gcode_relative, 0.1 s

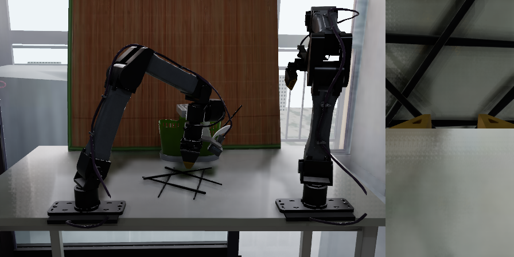R 272 -354 296, 44 2 -90, 0 -100 -2, 93. L 195 30 63, -5 12 -99, -99 9 6, 27. Camera -950 37 483, 97 -1 -26, -2 -100 0

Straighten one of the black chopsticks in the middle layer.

T2 G91 G1 X-9.1 Y6.6 Z-0.8 A-0.3 B0.0 C-3.4 S28.0
